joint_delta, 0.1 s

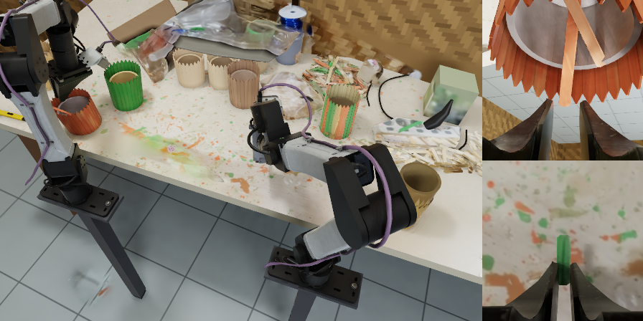R joints 44 72 33 -4 12 13, 250 -107 87, 66 35 -66, 45 -89 -3, 8. L joints 26 96 76 -73 -8 53, 217 474 134, -9 11 -99, -45 -89 -6, 19. Camera -362 -270 852, 58 21 -79, 34 -94 0

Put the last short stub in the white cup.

R446449547361451442492 L499466499490499495516
